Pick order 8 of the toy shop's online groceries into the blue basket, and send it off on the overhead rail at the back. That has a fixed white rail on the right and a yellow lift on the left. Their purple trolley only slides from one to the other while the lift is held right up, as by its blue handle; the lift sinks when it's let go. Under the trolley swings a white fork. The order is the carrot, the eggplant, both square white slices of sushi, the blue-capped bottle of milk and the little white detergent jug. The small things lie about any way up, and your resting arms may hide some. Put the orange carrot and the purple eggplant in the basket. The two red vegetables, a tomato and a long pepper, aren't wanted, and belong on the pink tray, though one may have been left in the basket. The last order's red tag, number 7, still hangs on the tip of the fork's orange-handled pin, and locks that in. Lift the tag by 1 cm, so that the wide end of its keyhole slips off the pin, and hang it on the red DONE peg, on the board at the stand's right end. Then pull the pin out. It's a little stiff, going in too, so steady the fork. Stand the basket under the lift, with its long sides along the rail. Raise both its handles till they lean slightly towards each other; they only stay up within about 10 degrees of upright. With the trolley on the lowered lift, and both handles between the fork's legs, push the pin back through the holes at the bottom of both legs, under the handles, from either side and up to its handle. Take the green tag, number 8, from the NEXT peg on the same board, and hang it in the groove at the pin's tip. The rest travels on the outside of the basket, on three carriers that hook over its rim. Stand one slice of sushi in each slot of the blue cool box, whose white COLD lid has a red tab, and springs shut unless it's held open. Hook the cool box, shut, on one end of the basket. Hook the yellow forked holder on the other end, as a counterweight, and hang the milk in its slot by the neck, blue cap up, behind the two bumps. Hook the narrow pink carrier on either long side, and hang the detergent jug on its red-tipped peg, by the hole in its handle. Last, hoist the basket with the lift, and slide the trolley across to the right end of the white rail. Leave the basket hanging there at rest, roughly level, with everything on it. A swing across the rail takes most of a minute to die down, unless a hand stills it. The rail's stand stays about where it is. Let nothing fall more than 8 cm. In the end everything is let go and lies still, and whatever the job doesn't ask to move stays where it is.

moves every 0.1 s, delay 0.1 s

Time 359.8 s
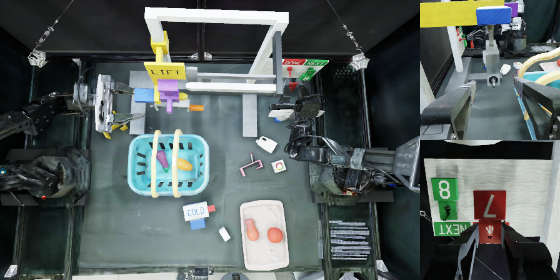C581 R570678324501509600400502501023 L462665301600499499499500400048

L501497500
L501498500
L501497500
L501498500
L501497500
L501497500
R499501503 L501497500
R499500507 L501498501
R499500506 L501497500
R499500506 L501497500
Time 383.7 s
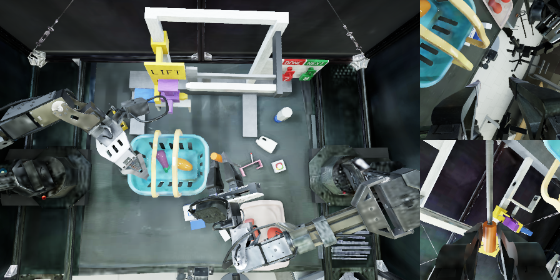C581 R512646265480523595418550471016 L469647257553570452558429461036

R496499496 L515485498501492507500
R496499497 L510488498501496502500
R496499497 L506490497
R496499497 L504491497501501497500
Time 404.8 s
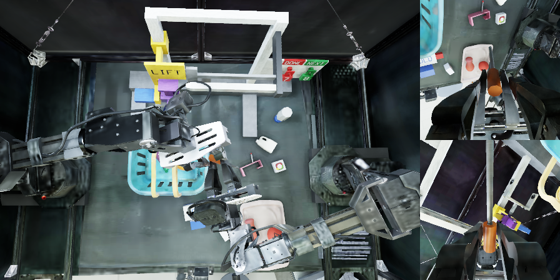C581 R511646264479522595418549471016 L510643263553584488583453531036

L500500500500500500464
L500500500500500500477
L500499500500500500484
L500498500500500500484
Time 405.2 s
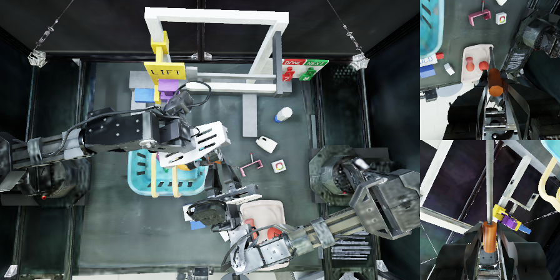C581 R511646264479523595418549471016 L509643263552584488583453531016

L500499500500500500484
hold
hold
hold
hold
L500498501
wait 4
R501500500500500500525
R501500500500500500525
R500501500500500500520
hold
hold
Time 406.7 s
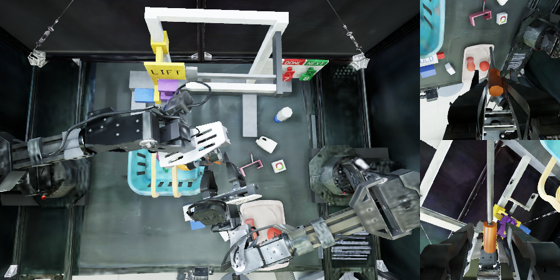C581 R511646264479523595418549471039 L509643263552585488583453530016

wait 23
R502497492
R504495484
R505495471501495501500
R505495462502491502500
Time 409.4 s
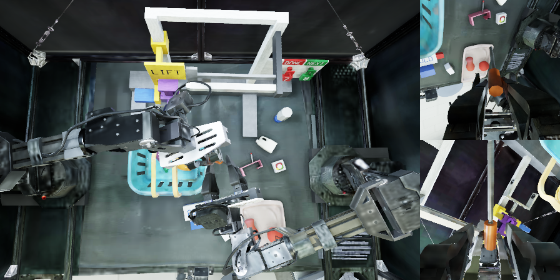C581 R512645259478522595418549470039 L510643263552584488583453530016

R502501466505481505500 L485497497499499497490
R502506473508474508500 L471494492499499494490
R499509479507469509500 L452486489500499489490
R498510482505468509500 L442484488500499487490
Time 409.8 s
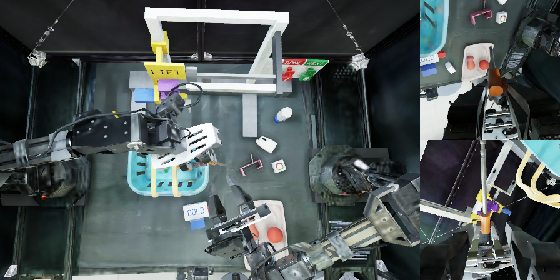C581 R512648249451512587425545452039 L502642262557581489579448532016

R497512482501467508500 L444487489500499488490
R497514482499467507500 L451492490499499490490
R497516482495467506500 L463497492499500493490
R497517482493467504500 L471500493500500494490
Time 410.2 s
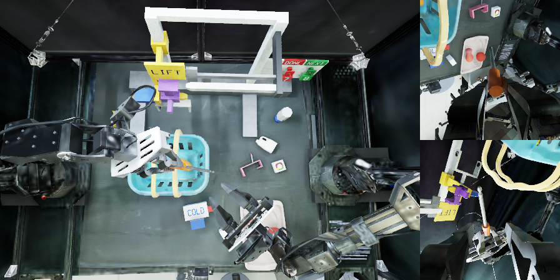C581 R511652242420506560446536424039 L485636259569572490571437533016

R496519484490469502500 L483502496
R495521487487471499500 L492504497
R493524489485472494500 L498506497
R492526491484474491500 L499507498
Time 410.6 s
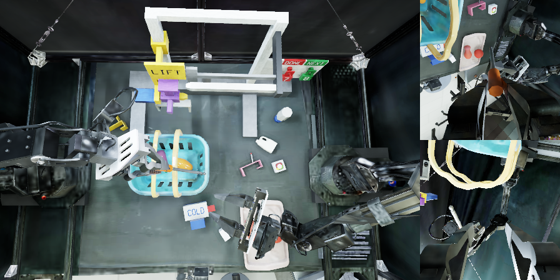C581 R509659235404513523479520404039 L481635258571570491568435534016

R491527494484477486500 L499506497
R491530496485480481500 L499506498
R489531500487484475500 L500505497
R486527503490487472500 L500505498
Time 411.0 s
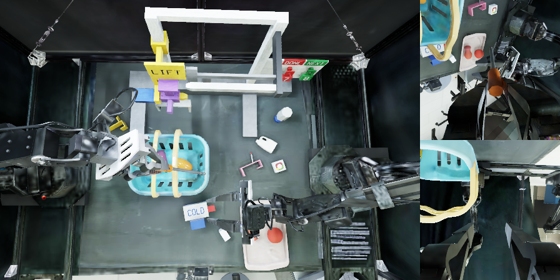C581 R506669232407535493508500400039 L481635258571570491568435534016

R485521503493491475500 L492504498500501499490
R487516507497497480500 L492504498
R485517509500500477500 L487503499499500498490
R482521515506503472500 L476505501499499495490
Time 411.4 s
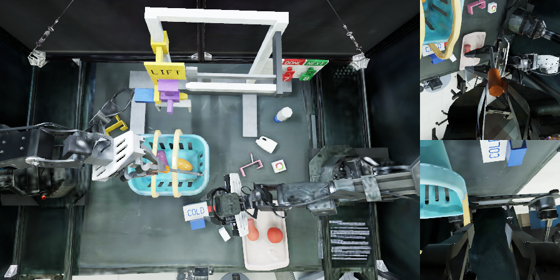C581 R503676232420557482514489402039 L478635258573568490567433533016

R480523522512505469500 L465503503500498492490
R481518524513508475500 L453506511500497487490
R482514523513509480500 L446510517499497484490
R487507515508506489500 L447519528498496483490
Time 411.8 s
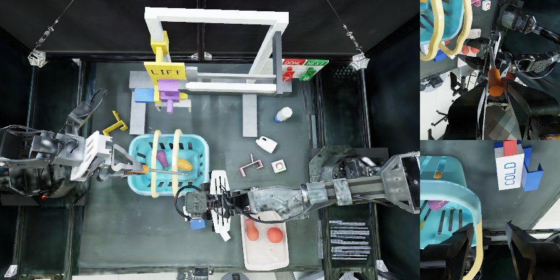C581 R498684239445584498502499400039 L462635259583556492555423532016

R492502506504502495500 L451525534497495482490
R494497500 L459532540495495483490
R495498498 L465534543493495482490
R495497498 L480523527493497488490
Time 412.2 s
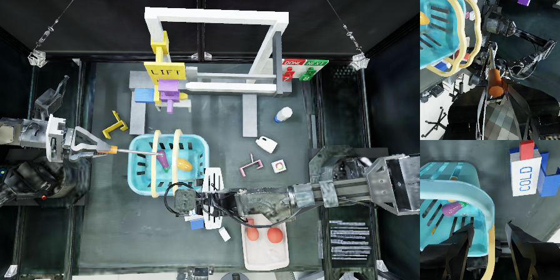C581 R497685241450586503500503400039 L447642271592540496539413530016

R495497498 L493510511493499493490
R496497498 L502504497494503497490
R496498498 L502504498495502499490
R496498498 L502505499496501499490
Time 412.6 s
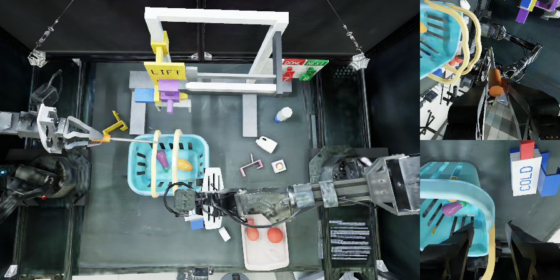C581 R497685241450586503500504400039 L443645275595533498531411534016

R495497498 L502504500496501499490
R496498498 L502504500496501499490
R496498498 L502504501497501500490
R496498498 L502504500497501500490
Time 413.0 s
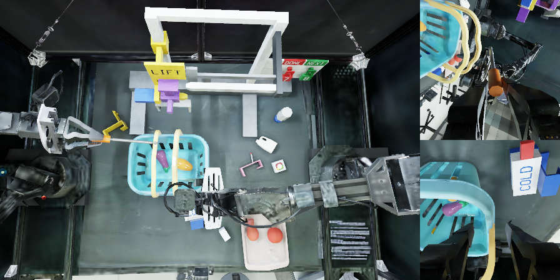C581 R497685241450586503500503400039 L443646275595532498531411534016

R496498497 L502504500496501500490
R495497498 L502504500496501500490
R495497498 L502504500497501500490
R495497498 L502504500497501500490
R496498498 L502504501497501500490
R492508499499501501505 L502504500496501499490
R489519499499501501505 L502504500497501499490
R486524500 L502504500497501500490
R486524500 L502504500496501500490
R487519501 L502504501496501500490
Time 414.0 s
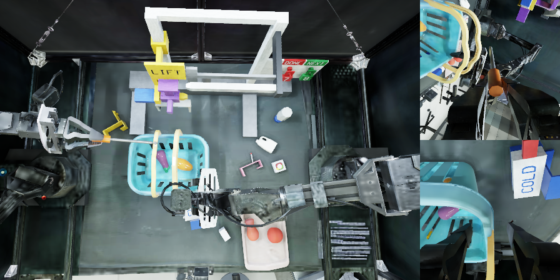C581 R494692241449586503500503400043 L443646275595532498531411534016

R489514501 L502504500496501500490
R492507501 L499509505496501498490
R494501502 L496515511496500496490
R495498502 L490521521495499492490
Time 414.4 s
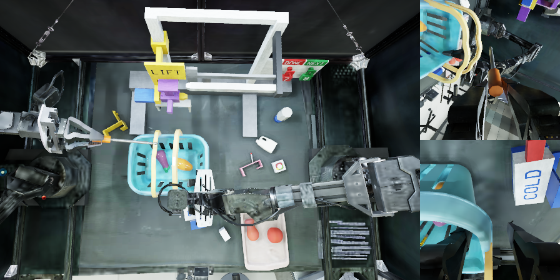C581 R492696240450586503500503400043 L442647276595531496530410533016

R496497502 L485525527495498490490
R496498502 L489518520495499492490
R496497502 L489518519495499492490
R497497502 L489522520495500490490
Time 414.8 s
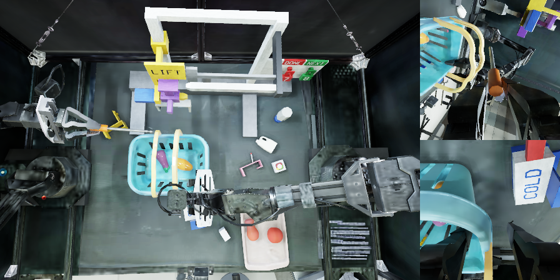C581 R492696240450586503500503400043 L438654283597523497523408533016

R497497502 L484527527495498489490
R497498503 L488519520494498491490
R497497502 L489518518495498491490
R497497502 L490519518496499491490
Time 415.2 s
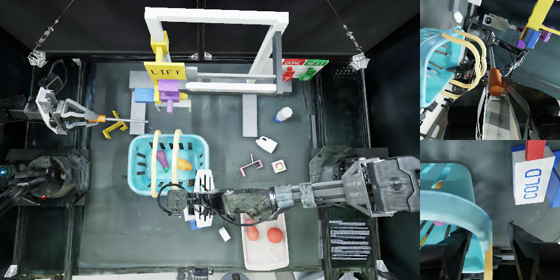C581 R492696240450586503500503400043 L433661291599515498515407534016

R496498502 L489520519496499491490
R498499502 L490517516496499491490
R499500502 L493511511497499493490
L494509508497499494490
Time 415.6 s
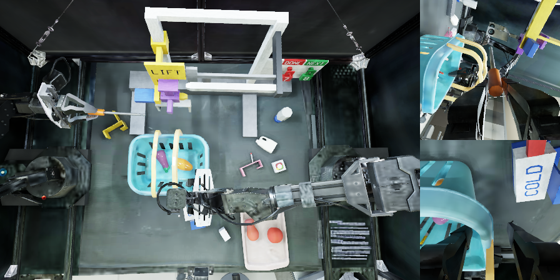C581 R491696241449586502499503400043 L430668297600507499507407536016

L495507508498499495490
L495506507498499496490
L496505507498499496490
L497503505499499496490
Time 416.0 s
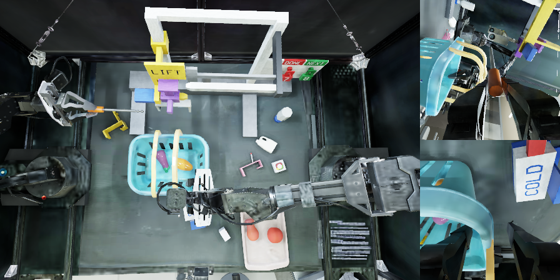C581 R491696241449586502499502400043 L428670299600504499504407537016

L497503504499500496490
L497503505499500496490
L496504506499499496490
L497502504498499496490
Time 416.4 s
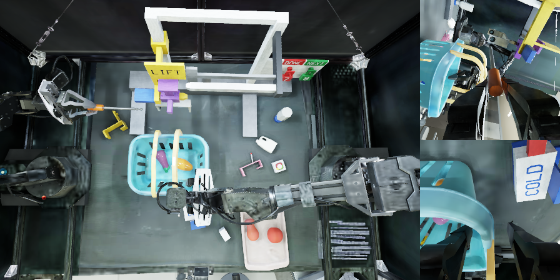C581 R491696241449586502499502400043 L427672301600502499502407537016

L498500502498499497490
hold
hold
hold
